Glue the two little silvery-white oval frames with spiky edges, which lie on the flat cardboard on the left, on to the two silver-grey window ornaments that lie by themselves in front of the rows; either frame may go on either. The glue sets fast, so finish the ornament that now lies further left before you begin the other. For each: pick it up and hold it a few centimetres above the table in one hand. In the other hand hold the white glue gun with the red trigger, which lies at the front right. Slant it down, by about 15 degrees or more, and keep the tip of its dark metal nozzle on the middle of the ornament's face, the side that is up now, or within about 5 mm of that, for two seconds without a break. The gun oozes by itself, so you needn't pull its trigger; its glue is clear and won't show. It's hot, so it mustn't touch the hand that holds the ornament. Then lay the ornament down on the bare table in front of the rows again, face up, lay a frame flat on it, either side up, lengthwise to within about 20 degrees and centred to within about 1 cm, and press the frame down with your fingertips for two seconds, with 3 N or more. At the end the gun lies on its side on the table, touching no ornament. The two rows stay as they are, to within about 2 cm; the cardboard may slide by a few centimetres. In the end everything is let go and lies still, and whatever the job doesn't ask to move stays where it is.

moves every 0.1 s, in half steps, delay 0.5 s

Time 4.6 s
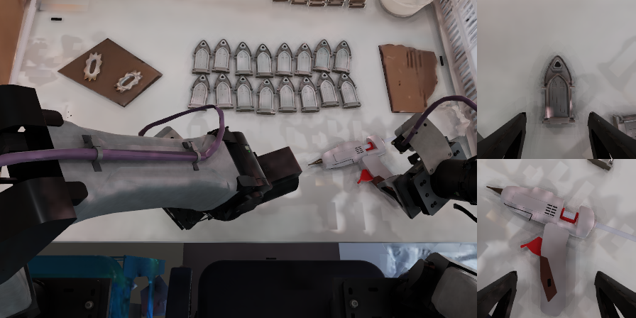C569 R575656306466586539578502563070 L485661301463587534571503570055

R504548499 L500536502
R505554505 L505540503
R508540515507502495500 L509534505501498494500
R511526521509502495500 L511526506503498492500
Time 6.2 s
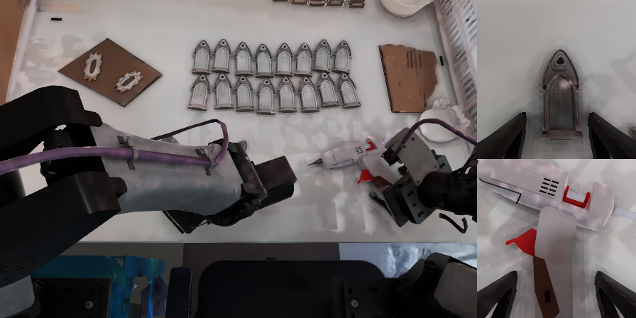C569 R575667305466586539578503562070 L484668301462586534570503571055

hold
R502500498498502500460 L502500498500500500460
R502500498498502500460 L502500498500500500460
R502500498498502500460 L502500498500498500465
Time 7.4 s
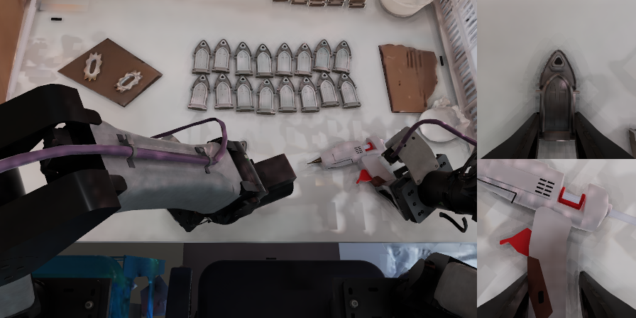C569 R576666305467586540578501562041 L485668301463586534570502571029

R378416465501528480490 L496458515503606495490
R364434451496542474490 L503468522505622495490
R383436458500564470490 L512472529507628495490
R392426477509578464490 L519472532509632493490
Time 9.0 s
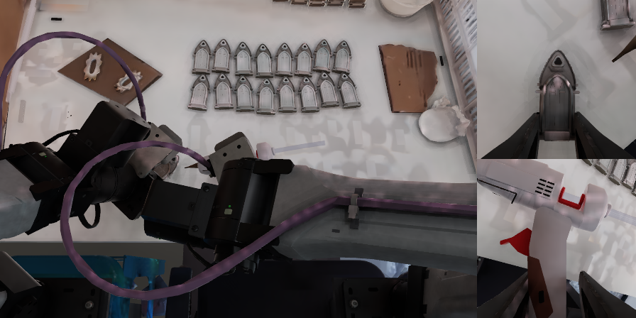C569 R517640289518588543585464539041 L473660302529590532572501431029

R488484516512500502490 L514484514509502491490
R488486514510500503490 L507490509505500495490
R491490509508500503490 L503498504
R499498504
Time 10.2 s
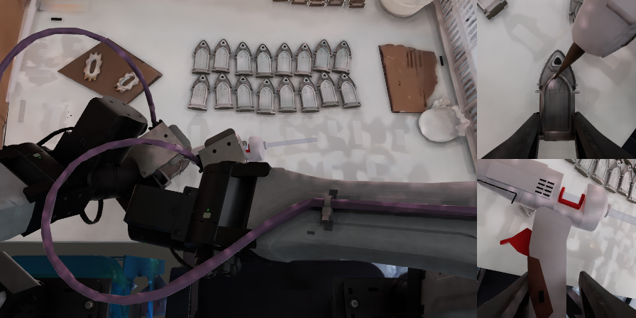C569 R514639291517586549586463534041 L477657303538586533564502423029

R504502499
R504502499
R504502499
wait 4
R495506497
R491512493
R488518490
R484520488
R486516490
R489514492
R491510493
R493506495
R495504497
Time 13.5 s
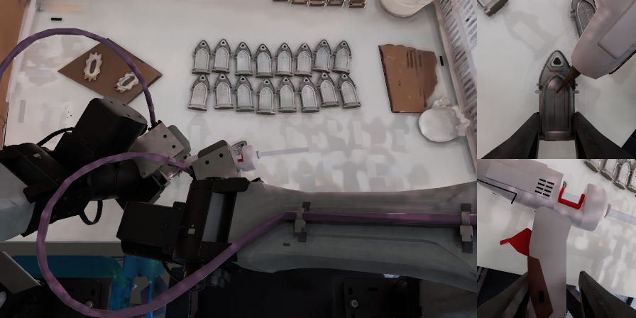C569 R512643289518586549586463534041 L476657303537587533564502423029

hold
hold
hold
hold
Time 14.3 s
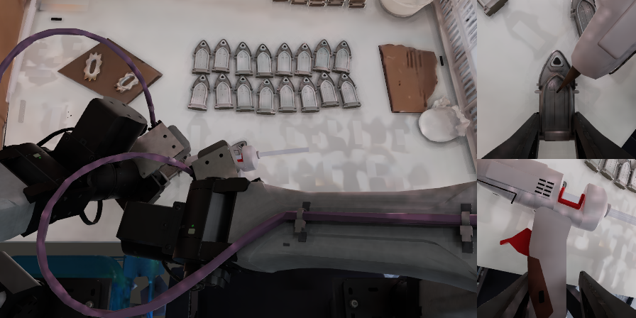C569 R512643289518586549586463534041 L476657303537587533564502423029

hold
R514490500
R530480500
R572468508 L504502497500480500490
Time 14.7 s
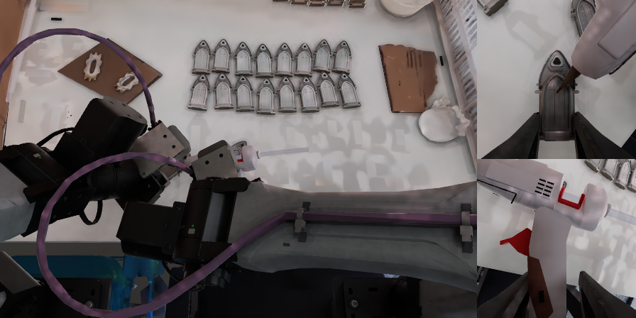C569 R512643289518586549586463534041 L476657303537587533564502423029

R613458516 L505508495500460500490
R650458531 L509516491500430500490
R666468543 L503522493500406500490
R670480546503496493490 L498526498500386500490
R668484546503492493490 L491524505502374500490
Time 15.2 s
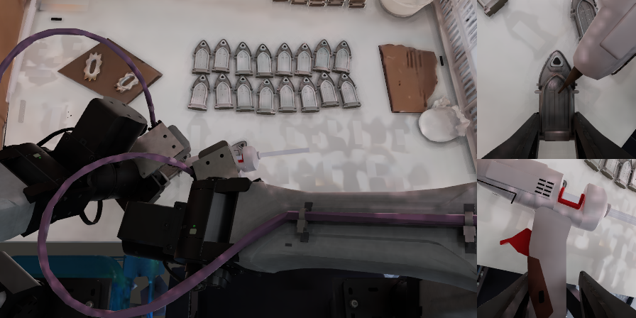C569 R513643288517586548586463535041 L476657303537587533564502424029

R656486544503488493490 L490518518508396497490
R646488543503484493490 L489520522512422496490
R604492535501480494490 L481520519510450499490
R565494531501476494490 L486518514508472501490
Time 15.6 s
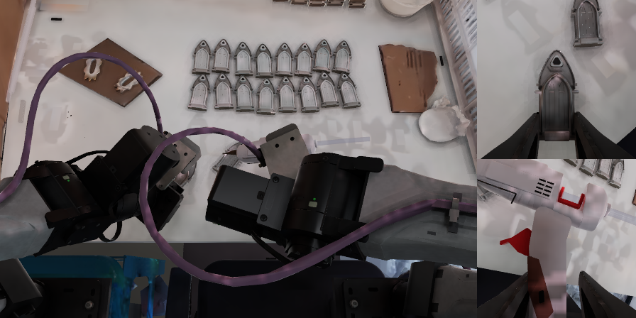C569 R536638292517587546589466532041 L481660298527588539581501441029

R518496526504472497490 L492508511508484501490
R497498523506478499490 L491504509507490503490
R488498518508484503490 L487504506505494505490
R490496518508492503490 L484504504503494508490
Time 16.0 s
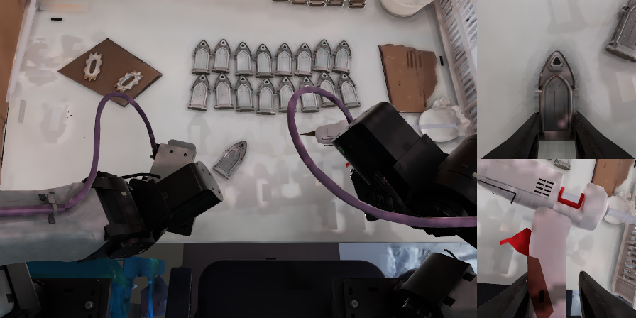C569 R565636298521587545590465525041 L481666298508588546598501480029

R492496517511496504490 L482506505503496508490
R492494517511498504490 L482506503503496510490
R494494515511500504490 L484506502501498508490
R496494513508500503490 L488504500501498508490
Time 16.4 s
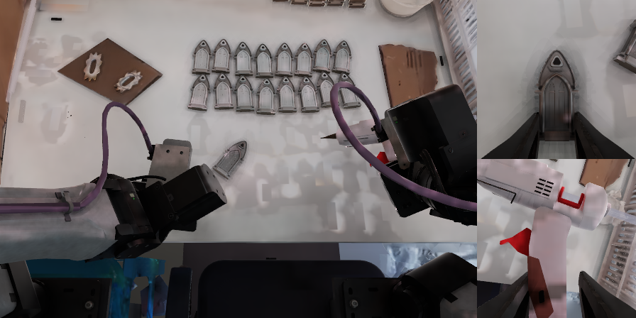C569 R571636299521588543587463534041 L482667299507587549599499488029

R499498508 L490502499
R501500504 L492502497
L496500499
hold
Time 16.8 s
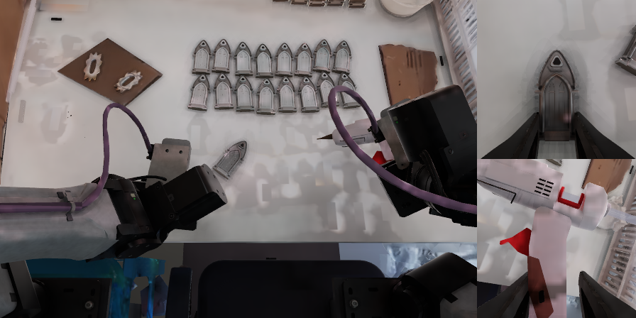C569 R570636300519587545586463536041 L482667300505587550599500490029

hold
hold
hold
hold
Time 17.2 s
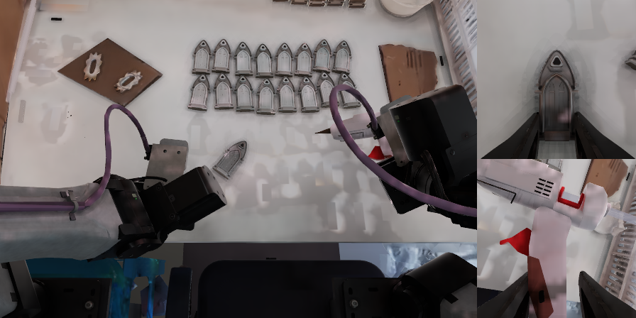C569 R570635301518586548586463535041 L480667300503586550600502491029

L504498499500500498526
L504496499500500498526
L502478500500500498522
L502462502
L503428508500502498500
L504402514497504496500
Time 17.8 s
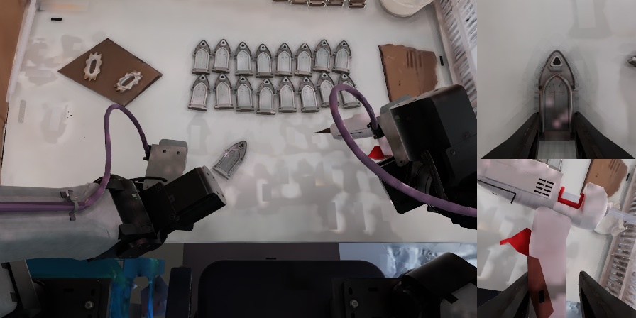C569 R570635301517586548586463535041 L480667299502587550600503491030

L481422553475524506500
L452456590450542517500
L434492613429564528500
L443508605417586526500
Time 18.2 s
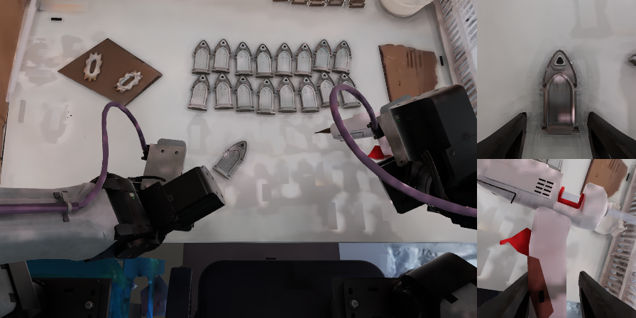C569 R570635301517586548586463535041 L479665299502587550599504491054

L452512600424594517500
L452510598437590509500
L447510595458582504500
L444510599472574500500
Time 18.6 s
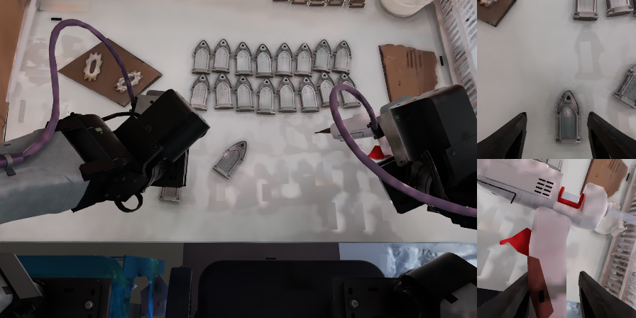C569 R570635301517586548586463535041 L475652313501591541599504489054

L451524582481560497500
L462536570487550496500
L482548531489536494500
L499550508491524493500
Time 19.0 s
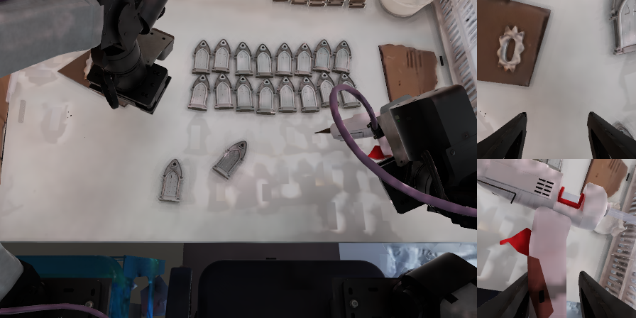C569 R570635301517586548586463535041 L464654338497599511590508457054

L508532499495514493500
L508520501499508490500
L508516497497504492500
L507514495495504493500
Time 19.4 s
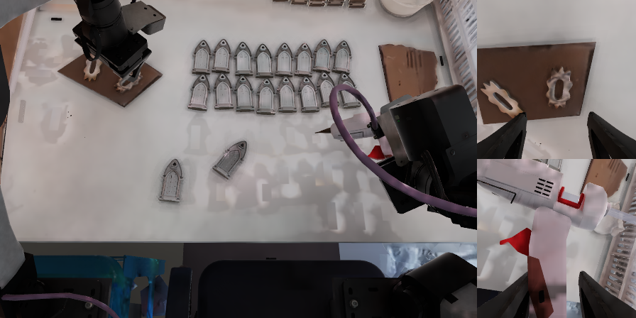C569 R570635301518586548586463535041 L455658353496600504576506435054

L507512495495502493500
L507512495495502493500
L505512495497502492500
L504508497
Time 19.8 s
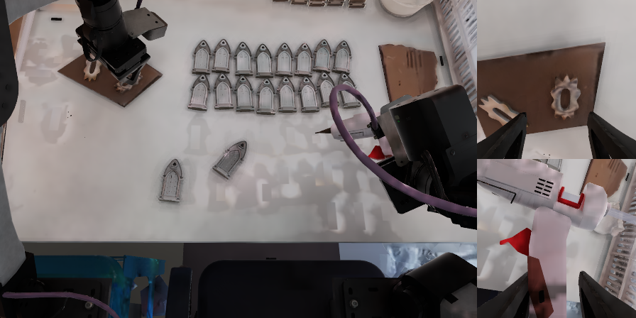C569 R570635301518586548586463535041 L455661354496600503571505430054

L500504498
hold
hold
hold
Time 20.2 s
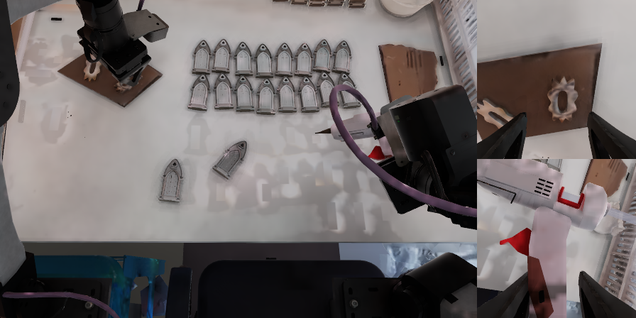C569 R570635301518586548586463535041 L455662354498600502570503429054

hold
hold
hold
L500508498
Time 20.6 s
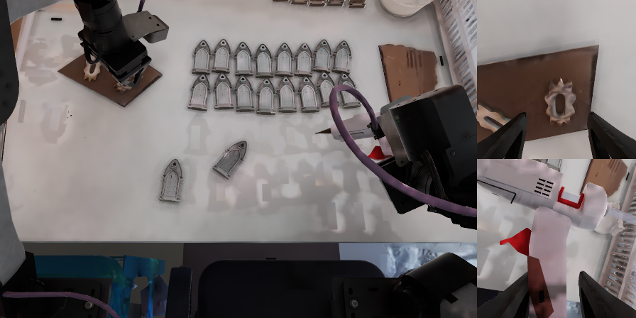C569 R570635301518586548586463535041 L456663354500600502570501428054

L499518494
L499524494
L502524500
L503520506
L503520506
L503514504
L503508504
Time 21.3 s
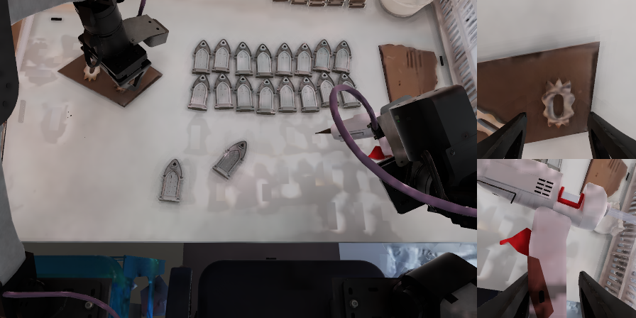C569 R570635301518586548586463535041 L455665353500600501570501428054

L502508502
L502508502
L502506502
L502508502
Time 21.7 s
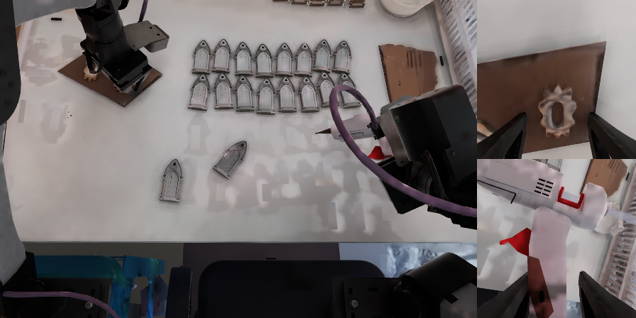C569 R570635301518586548586463535041 L455667353500600501570501428054

L502506502
L502506502
L500506500
L500506500
L500506500
L500506500498502502460
L500506500498502502460
L502506498498502500465
L500506498498500500471
L500506498498500500471
L502506498498500500471
L499488496
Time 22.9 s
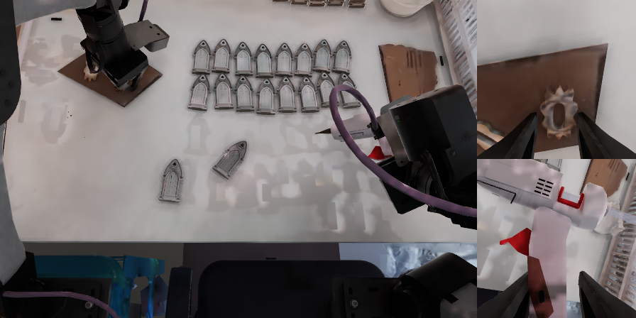C569 R570635301518586548586463535041 L455668353500600502570502428032

L499470496
L506438485498494500490
L512408472498490500490
L532404427500466500490
L550402388506446499490
L562416354506430499490
L565434349506418499490
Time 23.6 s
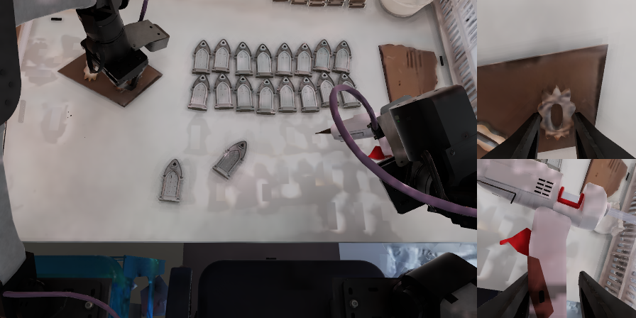C569 R570635301518586548586463535041 L455668353500600502570501429030

L564454359508418499490
L562464360510422499490
L557476377510432497490
L549486396510438497490
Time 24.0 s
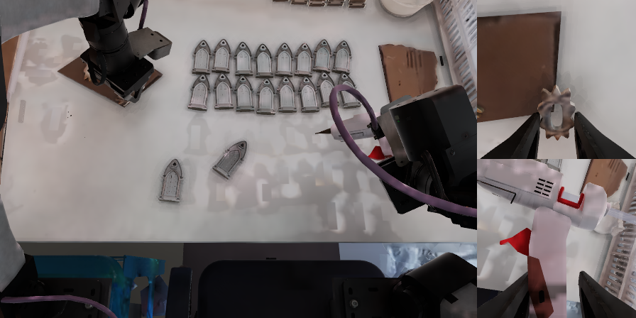C569 R570635301518586548586463535041 L460660339498600498579500439030

L532504443509452495490
L517518479509464495490
L507506505509476495490
L508494511509486495490
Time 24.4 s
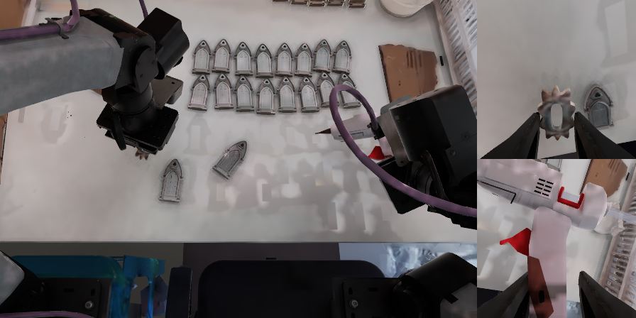C569 R570635301518586548586463535041 L471657312496600497594503465030

L507486509508492497490
L503486506504496499490
L498486502
L498486502
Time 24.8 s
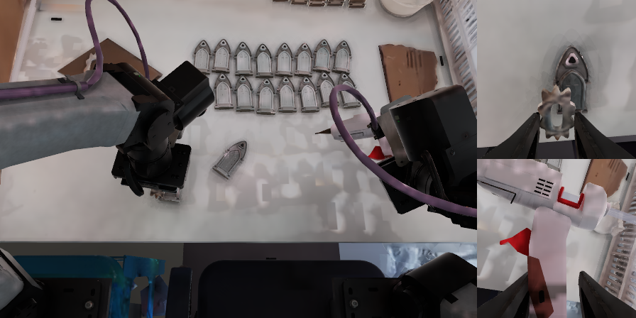C569 R570635301518586548586463535041 L476661301497600497599503484030

L498486500
L498486500
L498486502
L501486506
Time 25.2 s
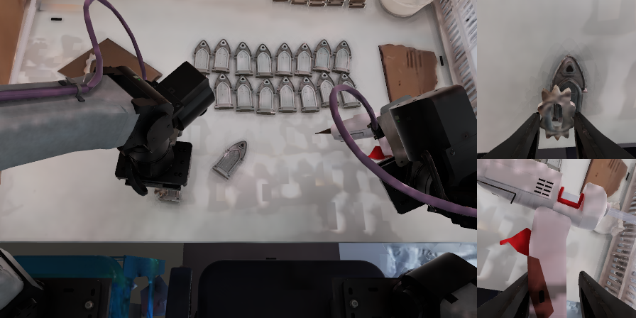C569 R570635301518586548586463535041 L477661302499600500599501489030

L503488508
L505492507
L503496504
hold
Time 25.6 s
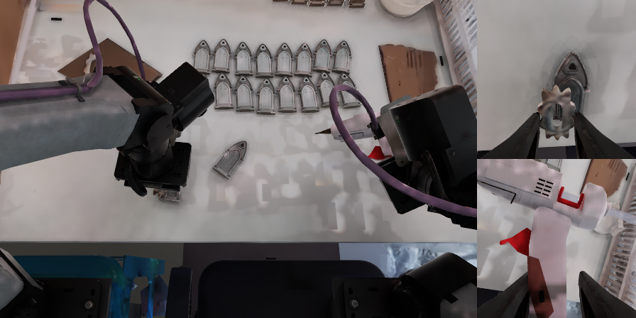C569 R570635301518586548586463535041 L476661301498600499599502489030

hold
hold
hold
hold
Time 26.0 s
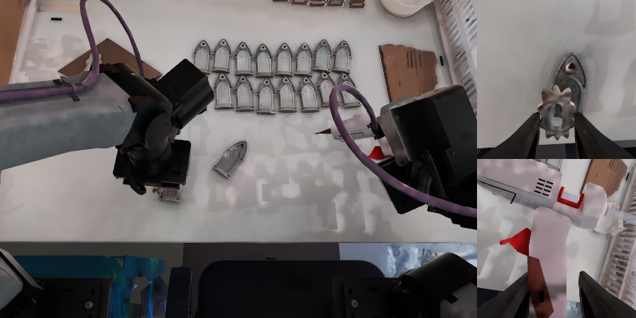C569 R570635301518586548586463535041 L477660302498600500599502489030

L513506504500502498506
L524510509
L526520510
L522534509
L510538503
L506534501
L504526499
L501524496
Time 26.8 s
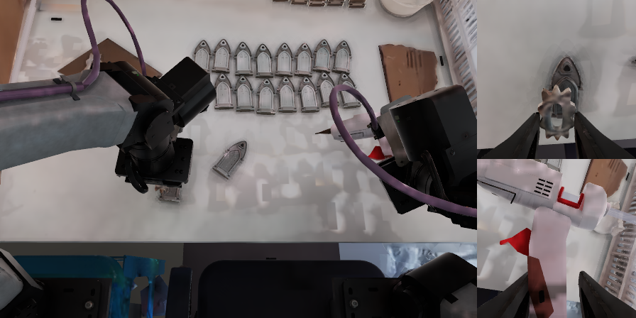C569 R570635301518586548586463535041 L478659303499600501599501489030

L497522492
L497522490
L495522491
L495522491
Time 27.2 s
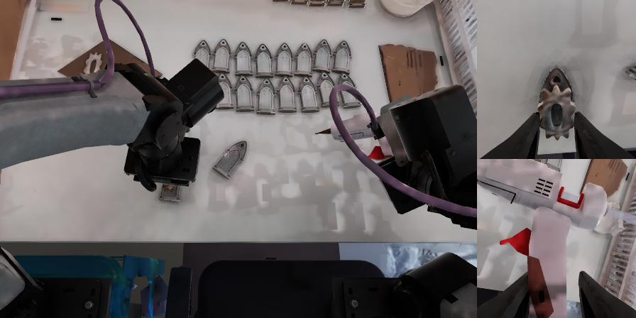C569 R570635301518586548586463535041 L480662304500600502599500488030

L495520491
L497512492
L499506494
hold
